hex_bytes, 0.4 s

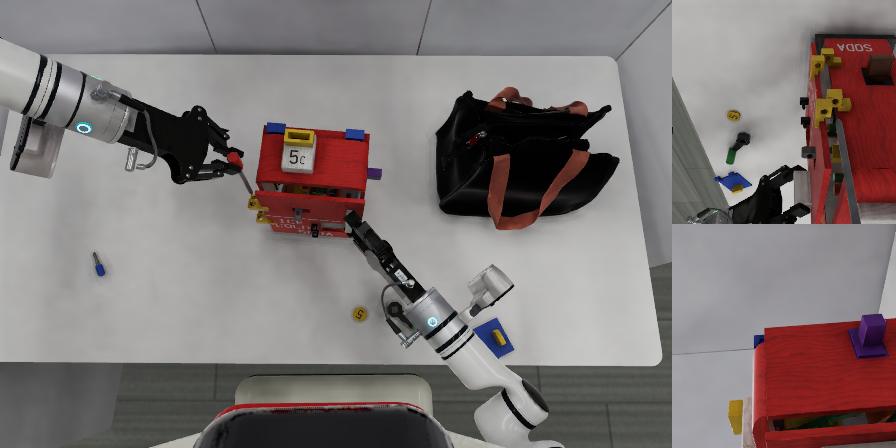R 25 699 178, -64 1 77, 0 100 -1, 50. L -131 560 227, 70 71 -7, 9 0 100, 13. Camera 866, 0 97 25, 100 0 0

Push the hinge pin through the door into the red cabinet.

842809846800800800E4A800800800800800800FFF
